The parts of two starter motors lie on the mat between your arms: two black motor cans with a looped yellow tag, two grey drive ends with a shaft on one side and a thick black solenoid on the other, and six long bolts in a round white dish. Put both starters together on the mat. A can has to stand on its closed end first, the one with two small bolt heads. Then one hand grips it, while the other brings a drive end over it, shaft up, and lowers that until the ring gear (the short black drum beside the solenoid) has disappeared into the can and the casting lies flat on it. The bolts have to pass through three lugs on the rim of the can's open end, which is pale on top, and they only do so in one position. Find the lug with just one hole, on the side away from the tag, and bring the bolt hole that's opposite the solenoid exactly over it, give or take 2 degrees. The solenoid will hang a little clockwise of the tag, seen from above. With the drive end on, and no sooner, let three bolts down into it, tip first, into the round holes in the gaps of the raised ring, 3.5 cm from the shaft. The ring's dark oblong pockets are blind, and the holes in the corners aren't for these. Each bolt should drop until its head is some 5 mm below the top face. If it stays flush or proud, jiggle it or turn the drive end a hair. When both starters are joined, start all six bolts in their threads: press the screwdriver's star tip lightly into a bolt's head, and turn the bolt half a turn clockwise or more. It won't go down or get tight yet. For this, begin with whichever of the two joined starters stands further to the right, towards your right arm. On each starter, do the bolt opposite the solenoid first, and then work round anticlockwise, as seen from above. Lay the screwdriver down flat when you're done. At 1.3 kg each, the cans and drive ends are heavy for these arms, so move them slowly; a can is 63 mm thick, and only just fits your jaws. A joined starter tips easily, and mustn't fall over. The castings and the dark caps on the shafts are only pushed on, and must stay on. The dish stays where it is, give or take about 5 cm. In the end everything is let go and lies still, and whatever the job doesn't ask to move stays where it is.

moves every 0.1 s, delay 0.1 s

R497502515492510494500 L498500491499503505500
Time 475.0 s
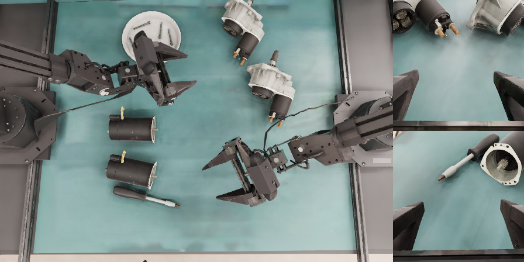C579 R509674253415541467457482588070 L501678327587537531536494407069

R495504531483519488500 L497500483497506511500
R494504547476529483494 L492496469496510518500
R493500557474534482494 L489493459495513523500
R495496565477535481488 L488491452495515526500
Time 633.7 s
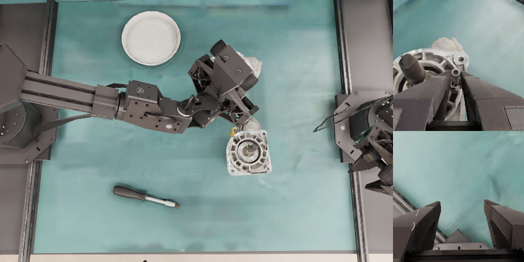C579 R581649254472592472431501572039 L528655314558557558569502428007

L500504501
L500502501
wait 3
L500501500499500501514
L500501500499500501510
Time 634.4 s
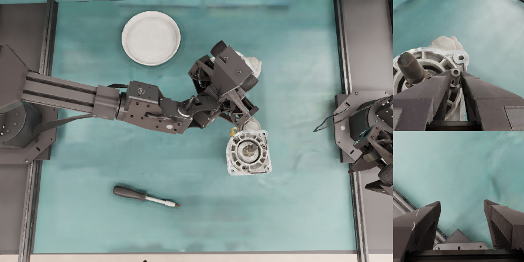C579 R581649254472592472431501572039 L528655314558558557569502428008

L500499501500500500507
L501498501
L501498501
L501498501
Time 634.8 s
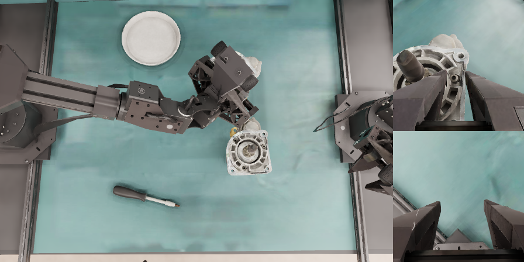C579 R581649254472592472431501572039 L528656314558558557569502428016

L501498501
L501498501
L496489496
L492480492
L485472483502505504500
L481467475504512507500
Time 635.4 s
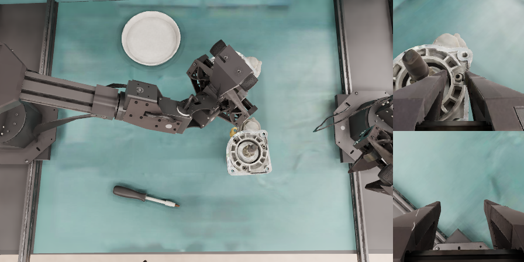C579 R581649254472592472431501572039 L526654314556559558569504428016

L478481468509524516500
L476498466514534523500
L476509466517540525500
L477513466517541524500
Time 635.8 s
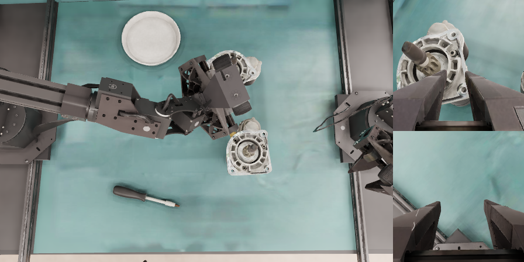C579 R581649254472592472431501572039 L520649305558565549540529413016

L477514465518541522500
L476515465519541522500
L475515464519542522505
L475515464519542522505
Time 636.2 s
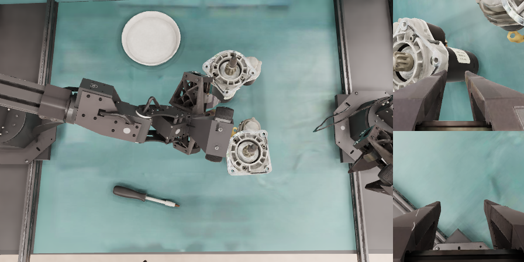C579 R581649254472592472431501572039 L513655295559573536480556419017

L474515464519541521505
L472516463518541521500
L470518462517543520500
L470519462516544520500
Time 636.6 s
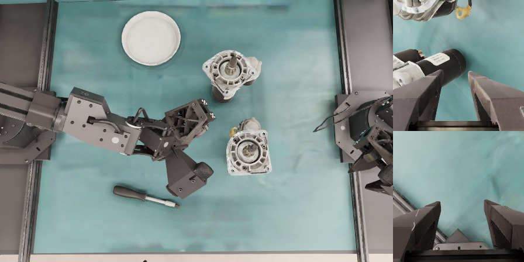C579 R581649254472592472431501572039 L506661283553581526430559460022

L470519463515545517500
L469520463514545516500
L470519463513546515500
L470519465513547514500
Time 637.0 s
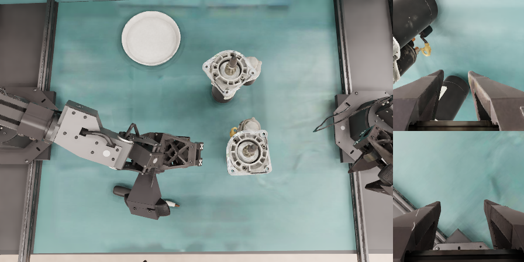C579 R581649254472592472431501572039 L497667271546587515412543520022

L471519467512548514500
L472520468511548515500
L472521469511547516500
L473521469511547517500
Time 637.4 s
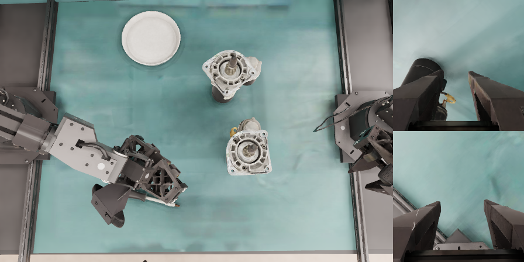C579 R581649254472592472431501572039 L489673260537593505437521575022

L475519469509548517500
L475517469507548517500
L474521470505548518500
L474525470504548519500
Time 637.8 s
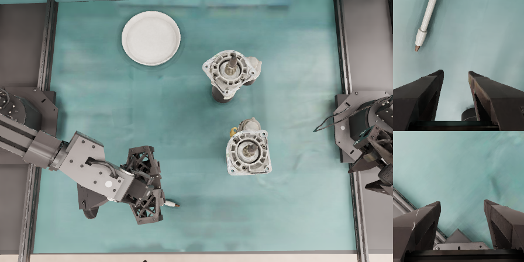C579 R581649254472592472431501572039 L480679251519598500490502599022

L481532479502531513500
L487537487500514508500
L493527493499504504500
L492517497500501503500
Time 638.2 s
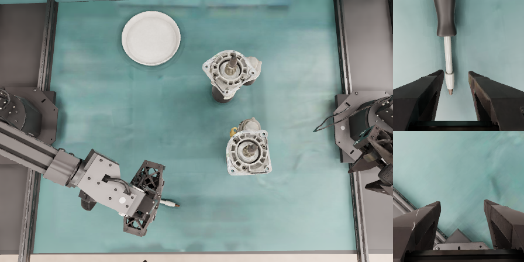C579 R581649254472592472431501572039 L475689245506600498525500597022

L492508498
L492506498
L492506498
L491506498500500503500
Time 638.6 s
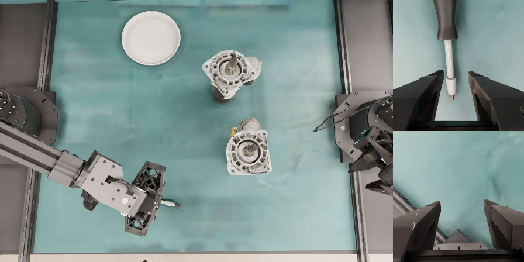C579 R581649254472592472431501572039 L475691245505600498525500597022

L493504498
L496502498
L498502500
hold
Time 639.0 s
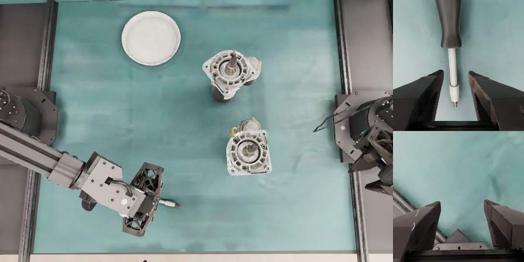C579 R581649254472592472431501572039 L473692244504600498525501597022

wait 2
R490487505500506501500 L500509498
R478475510501512502500 L501517496500498500500
R463457517500521504511 L501523495
R454445521499526506511 L501524496
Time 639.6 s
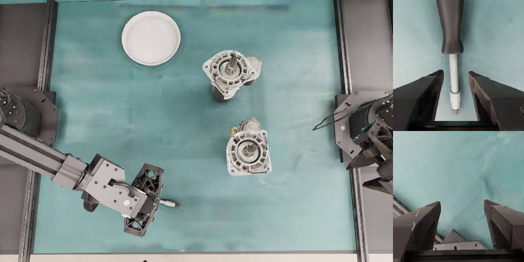C579 R577644256469592475437499578041 L473696243503600498524501597022

R450439524498528508509 L501519497
R449438525498528508500 L501515499
R449438525498528507496 L501508499
R448438525498528505495 L500504500
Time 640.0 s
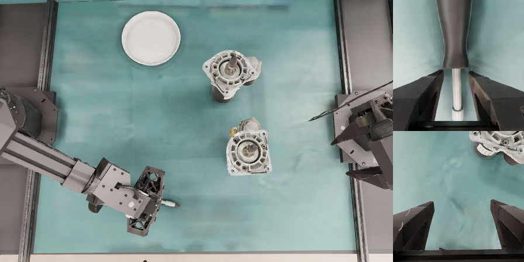C579 R560625264456589487466497594051 L473702243503600498524501597022

R449438526497527507500
R451437526496527509500
R454450523496523509500
R457464520497519509500
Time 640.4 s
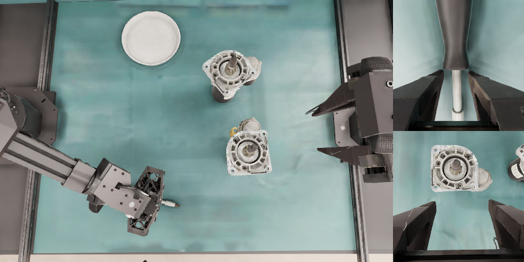C579 R542605273447585499498500600048 L473702243503600498524501597022

R467489513499512505500 L500501500500499500478
R475507506500506502500 L500501500500499500478
R487508502 L500501501500500500489
R495503502
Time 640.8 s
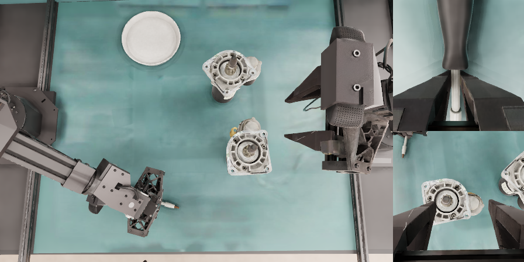C579 R531603276444583505511501599048 L473702242503600498523501597005

R500500503 L500488501
R501499503 L500474501
R501499503 L504458502498492498496
R502498503 L511445502496485495496
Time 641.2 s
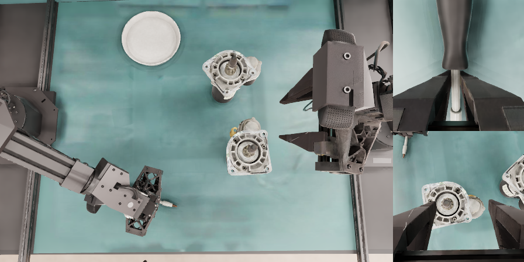C579 R530603276444583505511501599048 L472700243501600499522501597005

R501499503 L519446505492471492496
R501498502 L524454511490461490496
R502498501 L528461515487455490496
R502498500 L527464516486455490496
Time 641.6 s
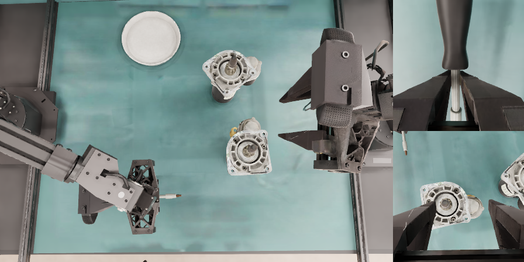C579 R530603277444583506512501599048 L476686245509599494487507599005

L525467517485455491496
L524467517484455492496
L525465517483455492496
L526463518482455492496
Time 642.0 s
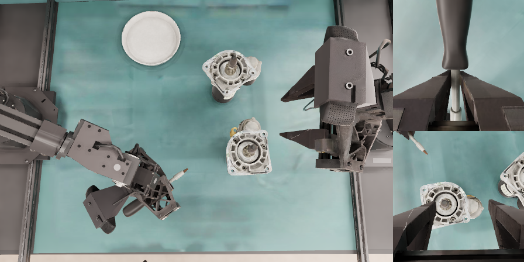C579 R530603277444583506512501599048 L485677251523597488438524574005

L527461519481456491496
L528461519480456491496
L528461520479457491496
L527460521478457491496
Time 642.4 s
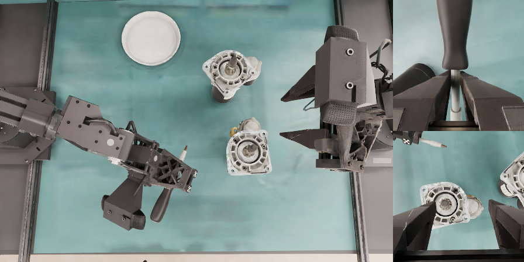C579 R530603277444583506512501599048 L493667257538591485412540525005

L527459521477458491496
L527459521477458491496
L528458521476458490496
L530455521475459489496
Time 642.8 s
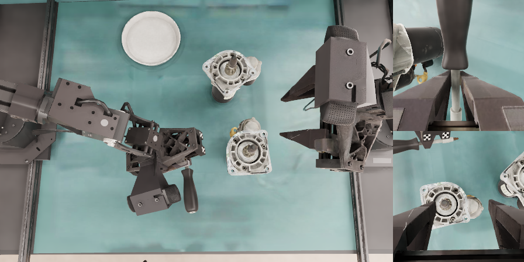C579 R530603277444583506512501599048 L500659264550585486417544466005

L531452523474460487496
L531450524473461487496
L531449525472463487496
L532448524471464486496
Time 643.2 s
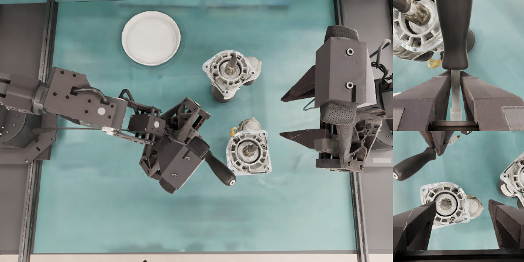C579 R530603277444583506512501599048 L508650271563577490449531419005

L529449524472467486496
L527452523473471487496
L519463516484482490496
L512473510493492492496
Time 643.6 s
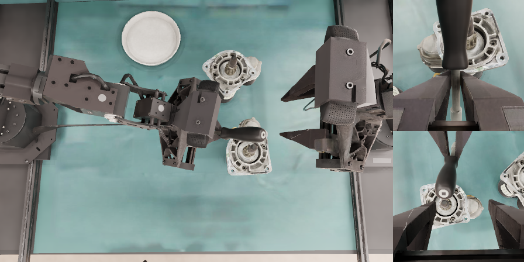C579 R530603277444583506512501599048 L516640278573568494488504401005

L508479504499498494496
L506482503500499495496
L506482503500499495496
L506483502500500495496
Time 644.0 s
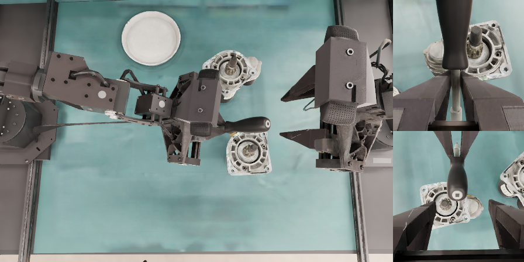C579 R530603277444583506512501599048 L517638279575566495492501400005

L505485502499500496496
L503490502499499497496
L501494503
L500496502
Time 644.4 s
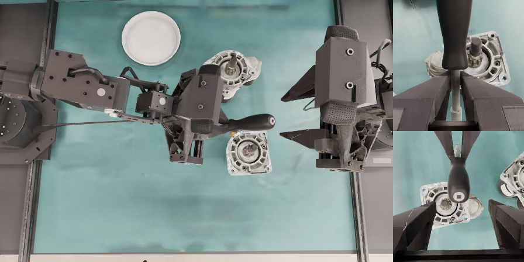C579 R530603277444583506512501599048 L518635279577564495492501400005

L500497501
L499497500
L499498500
hold
hold
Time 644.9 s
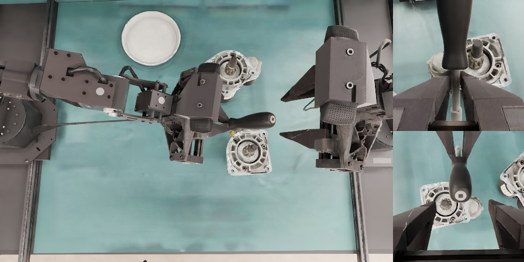C579 R530603277444583506512501599048 L518634279577563495493501400005

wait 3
R497505501500499501500
R494510501501499503500
R489517501
R486521503
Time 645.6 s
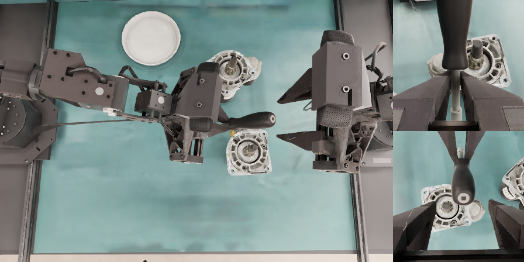C579 R529605277442581505511501599048 L518634279577563495493501400005

R483523504
R482526505
R484524504
R486521504
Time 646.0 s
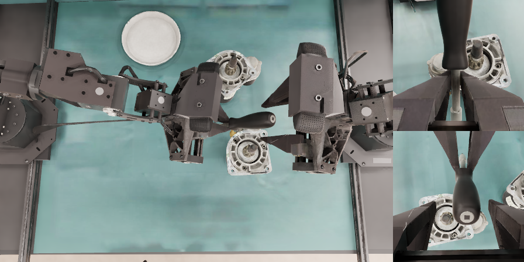C579 R524611277441580505510501599048 L518634279577563495493501400005

R491514504
R495509504
R498506503
R498505503
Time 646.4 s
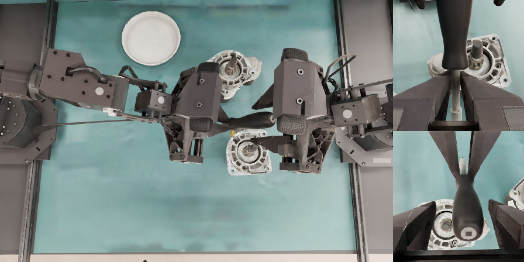C579 R522614277441580505510501599048 L518634279577563495493501400005

R498505503
R499503503
R500502502
hold
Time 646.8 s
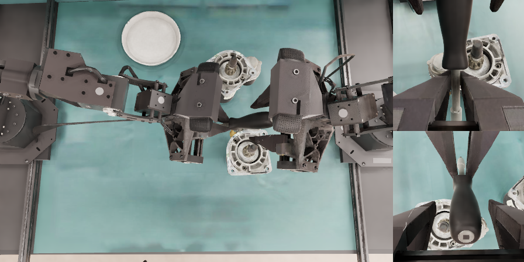C579 R521615278442581506511501599048 L518634279577563495493501400005

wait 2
R498502501
R497504501
R496506502500501499500
R496506501
R497504501
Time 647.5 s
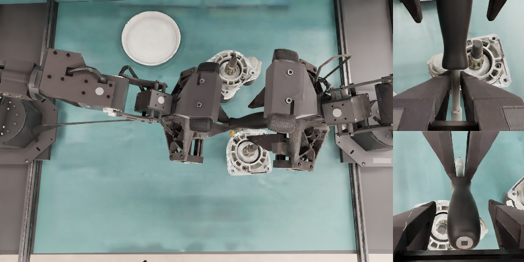C579 R520617278442581506511500599048 L518634279577563495493501400005

hold
hold
hold
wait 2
R500500500500501500460
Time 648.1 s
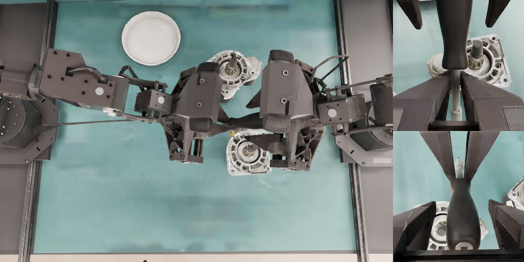C579 R520617279443582506511500599048 L518634279577563495493501400005

R500500500500500500460
R500500500500500500466
R500500500500500500479
R500500500500500500479
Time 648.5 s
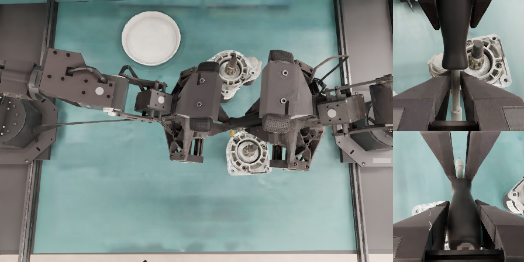C579 R520618278443582506512501599022 L518634280577563495493501400005

R500500500500500500479
hold
R500499500
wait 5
L500501500500500500521
L500501501501500500521
L500501500500500500516
hold
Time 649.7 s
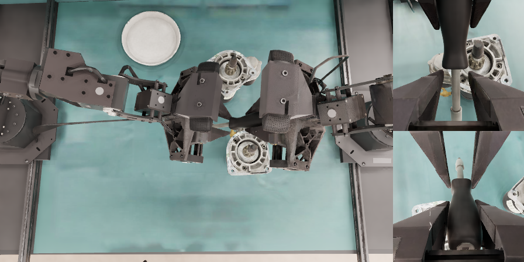C579 R520618279443582506512500599022 L518634280577563495493501400023

hold
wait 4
L490493501
L480486502
R502499495510484497490 L472478503
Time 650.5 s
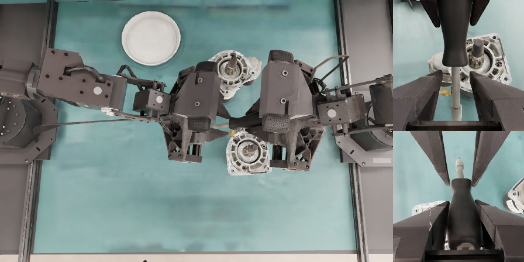C579 R520618278443582506512500599022 L517633280577563495493501400024

R504498491520467493490 L469477504
R505497486526455491490 L462485505501500503500
R505495484527450490490 L457491506501500505500
R505495482527448490490 L450513509500499508500
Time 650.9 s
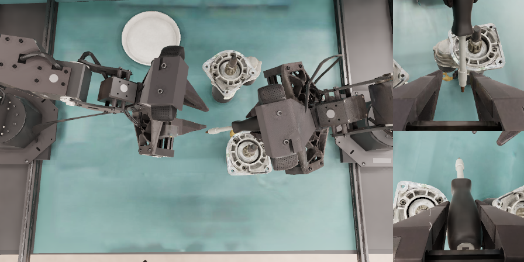C579 R521618275448585505470476592022 L505625281577564496493501400024

R506495482526447489490 L446533511500498511500
R506495481525446489490 L442546513501498512500
R506496482525446489490 L441547516501497512500
R505495482525446490490 L440548518501496512500
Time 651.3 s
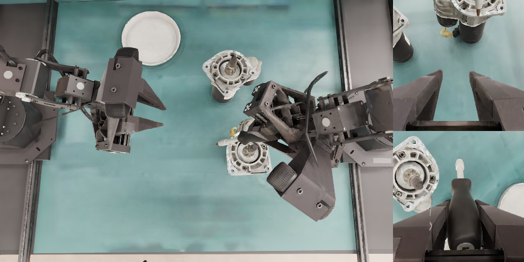C579 R524618269458591504417460540022 L485635284570571496494500400024

R504494481524445491490 L441549517501496512500
R504495482522444489490 L441551517501496513500
R504495483521444487490 L441552516501495513500
R505496485516444485490 L448546515501496511500
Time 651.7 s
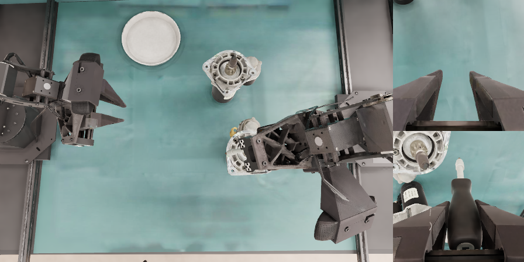C579 R527618264468594506411472465022 L464650289561579499498501400024

R506496487512443482490 L455541512501496510500
R506499490506446482490 L474527509501497507500
R506503493502451481490 L488516505501499505500
R503509497500471487490 L497509503501499504500
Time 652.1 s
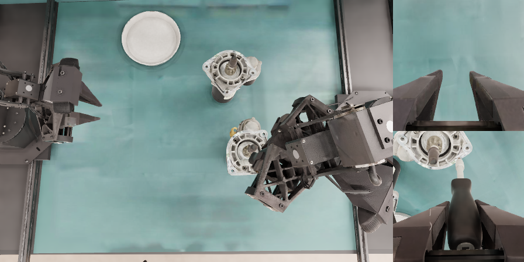C579 R530617261485599503454495411022 L450660292555583502501501400024

R502515498499488493490 L498508503501499503500
R501511498499497497490 L499507502500499503500
R502507498 L499507501500500503500
R503503500 L500505501
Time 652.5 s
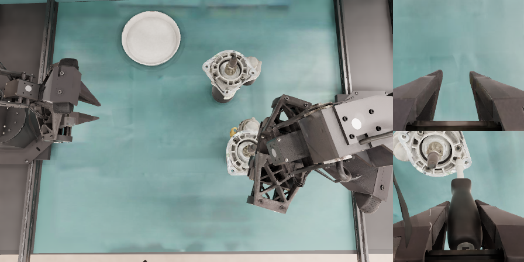C579 R530620260492600500469498405022 L450660292555584502502502400024

R503502500 L500504501
R503502500 L500502501
R503502500
R503502500
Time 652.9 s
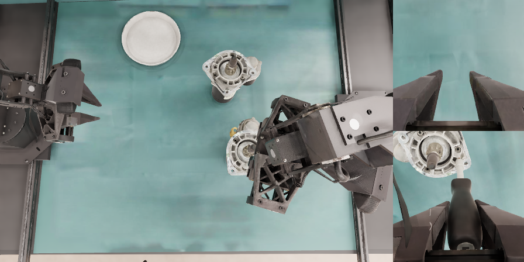C579 R530620260493600500470498405022 L450661293553585502502502400024

R502502500
hold
hold
hold
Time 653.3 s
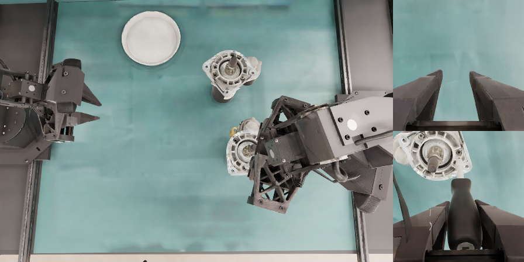C579 R530621260494600500470498405022 L450662293553585503502502400024

hold
R507494499500500501490
R514489499500499502490
R523489502
R528491504
R526494510499501502490
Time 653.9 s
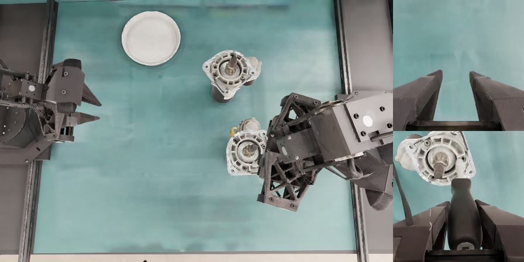C579 R535620261494600500470499404022 L450662293553585503502502400024

R523495516499503502490
R515496522499506502490
R509496527500508502490
R502503521500507501490
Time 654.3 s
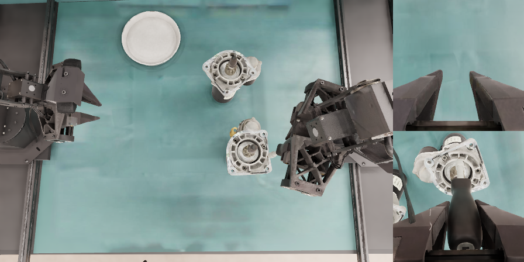C579 R542619267493600500467498406022 L450662293553585503502502400024

R498507514500505500490
R497506505
R499502502
hold
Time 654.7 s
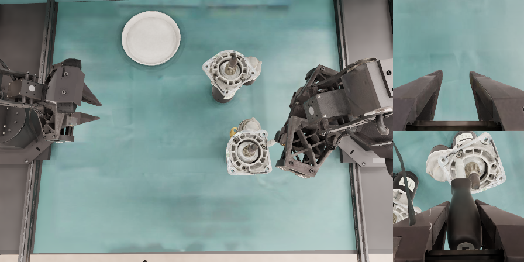C579 R542621271493600501461498408022 L450662293553585503502502400024

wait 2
R499504500
R498507500500500500490
R498510500501500499490
R498511500
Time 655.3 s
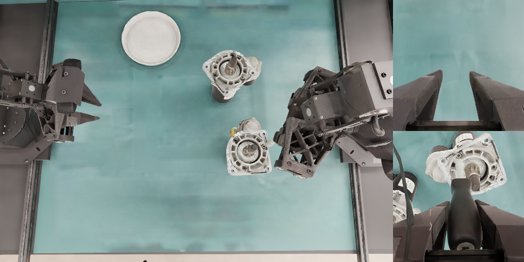C579 R541622271494600501461498408022 L450662293553585503502502400024

R498507500
R498505499
R499502499
R499502499
